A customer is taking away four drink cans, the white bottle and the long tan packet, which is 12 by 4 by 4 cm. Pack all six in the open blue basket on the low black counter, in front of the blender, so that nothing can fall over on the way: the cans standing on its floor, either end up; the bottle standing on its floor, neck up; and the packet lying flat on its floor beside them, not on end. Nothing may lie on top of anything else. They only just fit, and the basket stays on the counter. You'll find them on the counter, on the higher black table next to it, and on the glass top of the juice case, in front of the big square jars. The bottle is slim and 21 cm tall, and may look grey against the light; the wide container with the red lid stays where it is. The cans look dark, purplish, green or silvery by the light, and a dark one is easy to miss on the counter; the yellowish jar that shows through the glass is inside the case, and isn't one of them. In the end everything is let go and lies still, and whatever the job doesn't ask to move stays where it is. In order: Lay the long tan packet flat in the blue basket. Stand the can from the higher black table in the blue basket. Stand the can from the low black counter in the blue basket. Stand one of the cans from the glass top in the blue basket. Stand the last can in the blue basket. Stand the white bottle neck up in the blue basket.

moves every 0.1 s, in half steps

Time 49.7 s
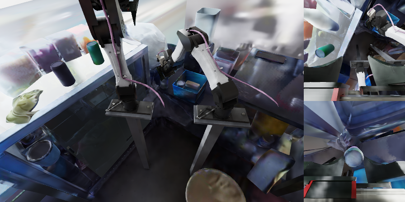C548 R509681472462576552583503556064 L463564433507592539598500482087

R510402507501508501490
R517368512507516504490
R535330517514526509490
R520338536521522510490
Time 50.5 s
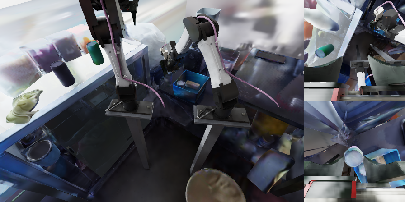C548 R517664464470579553590506543064 L463564433507592539598500482087

R559354524521528508490
R565360516522528506490
R578366501518530505490
R582378499518530505490
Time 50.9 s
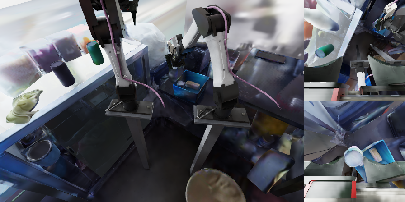C548 R526652461476577559595506531064 L463564433507592539598500482087

R584392498518530502490
R584404492517530500490
R581410490516528499490
R577414488516528499490
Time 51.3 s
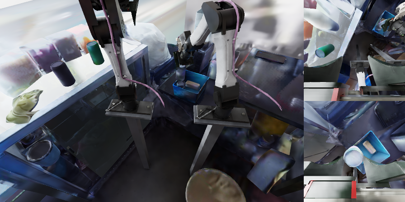C548 R538647456485578561598504518064 L463564433507592539598500482087

R571418494516526499490
R561426497517522500490
R552432500517520500490
R545436501516518499490
